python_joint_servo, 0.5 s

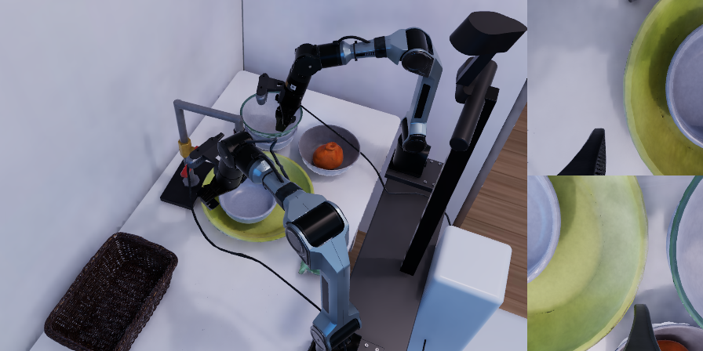R joints 20 93 -74 1 61 3, 339 -175 184, 22 10 -97, 29 -96 -3, 46. L joints -30 100 -87 3 65 -13, 361 116 198, 26 -12 -96, -29 -96 4, 100. Camera -46 754 1186, 27 -57 -78, -90 -43 0
right.servo_j([0.352, 1.619, -1.296, 0.016, 1.060, 0.055])
right.gripper.move(0.046)
left.servo_j([-0.526, 1.751, -1.523, 0.048, 1.126, -0.228])
left.gripper.move(0.100)

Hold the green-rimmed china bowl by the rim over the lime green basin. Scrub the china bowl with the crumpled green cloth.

right.servo_j([0.185, 1.533, -1.174, 0.114, 0.914, 0.147])
right.gripper.move(0.044)
left.servo_j([-0.637, 1.665, -1.326, 0.043, 1.114, -0.140])
left.gripper.move(0.070)
